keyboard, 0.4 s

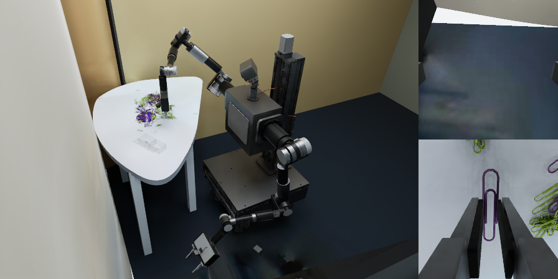R -257 1056 1598, 0 100 0, -14 0 99, 8. L -97 1584 956, -66 68 -30, -43 -2 90, 82. Base. Head -31 33. Camera 1114, 0 61 79, 100 0 0

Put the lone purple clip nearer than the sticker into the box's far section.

R> a12 r4 s17 e4 x4
